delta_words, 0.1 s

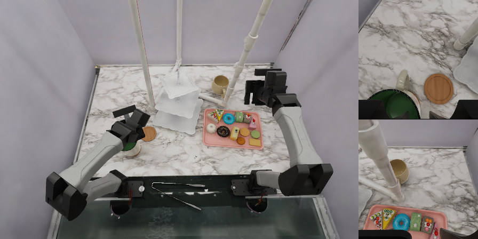R 334 731 511, -2 68 74, 100 0 3, 74. L -202 831 379, -24 78 58, 93 0 38, 32. Camera 961, 0 87 49, 100 0 0

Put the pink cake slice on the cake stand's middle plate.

R right 0 tipaway 0 L right 6 up 27 near 1 tipaway 1 tipright 2 open 1
